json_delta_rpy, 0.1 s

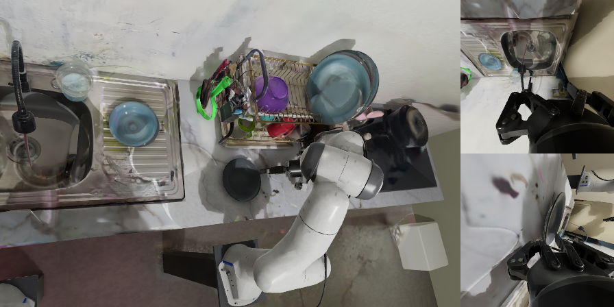R 355 -533 41, 4 86 -51, -14 51 85, 33. L 348 440 396, 49 0 -87, 1 100 1, 87. Camera 150 200 1100, 23 -47 -85, -12 -88 45

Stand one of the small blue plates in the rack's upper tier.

{"right": {"position": {"x": -1.3, "y": 3.6, "z": -0.6}, "grip": 0.39}}
